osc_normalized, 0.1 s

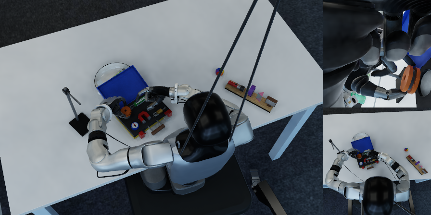R 270 110 144, -59 80 15, 81 58 7, 43, tips -38 67 132, -37 124 131, -32 75 77, -47 78 73, -57 80 60. L 308 184 69, -22 -58 -78, 95 -29 -6, 39, tips 11 71 133, 10 124 131, 14 82 77, 29 84 75, 42 84 66. Camera -418 243 1305, 49 -14 -86, -28 -96 0

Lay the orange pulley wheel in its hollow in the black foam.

[0.000, 0.000, 0.000, 0.000, 0.000, 0.000, -0.07, 0.000, 0.000, 0.000, 0.000, 0.000, 0.000, 0.000, 0.000, 0.000, 0.000, 0.000, 0.000, 0.000, 0.000, 0.000, 0.004, -0.002, -0.019, 0.000, 0.000, 0.000, 1.00, 0.000, 0.000, 0.000, 0.000, 0.000, 0.000, 0.000, 0.000, 0.000, 0.000, 0.000, 0.000, 0.000, 0.000, 0.000]
